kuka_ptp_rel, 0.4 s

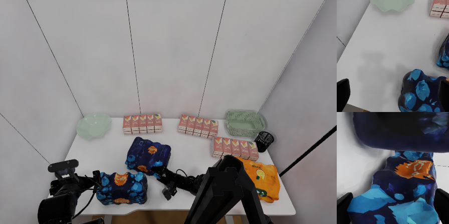R joints 49 127 -42 -16 -63 -91, 258 83 54, 40 86 -31, 10 30 95, 86. L joints 16 25 -40 1 65 -1, 146 348 271, 65 21 -73, 28 -96 -3, 99. Camera -115 51 891, 70 -2 -72, 0 -100 3

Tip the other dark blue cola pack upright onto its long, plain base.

R: PTP_REL {A1 -3.06, A2 -6.43, A3 -1.34, A4 -5.80, A5 8.46, A6 13.70}
R: GRIP(46.0)
L: GRIP(99.3)
